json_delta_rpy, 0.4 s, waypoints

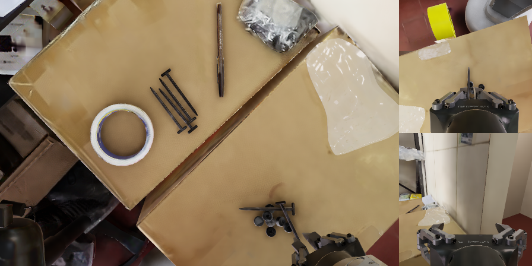R 420 -342 180, 93 26 -28, 27 -96 1, 102. L 419 -42 106, 1 1 -100, -48 88 1, 13. Camera 593 151 720, -3 -7 -100, 2 -100 7

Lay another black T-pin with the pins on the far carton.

{"left": {"position": {"x": -9.0, "y": -9.5, "z": -0.1}, "rotation": {"roll": 0.2, "pitch": -1.1, "yaw": -1.0}, "grip": 0.14}}
